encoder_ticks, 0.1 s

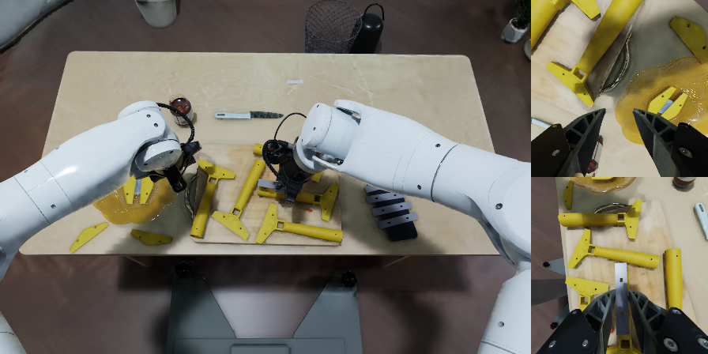R joints 9 -67 -36 -80 69 31 35, 449 -18 90, -2 34 -94, 99 -12 -6, 17. L joints 13 -41 4 -90 24 -12 -70, 475 230 74, 18 6 -98, -53 85 -4, 40. Camera 154 11 851, 38 1 -93, 6 -100 2
2151,1286,1635,1136,2837,2402,2449,17,2200,1586,2090,1023,2322,1911,1251,40

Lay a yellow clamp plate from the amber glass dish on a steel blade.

2128,1233,1660,1183,2870,2434,2428,13,2196,1620,2100,1042,2330,1814,1272,39
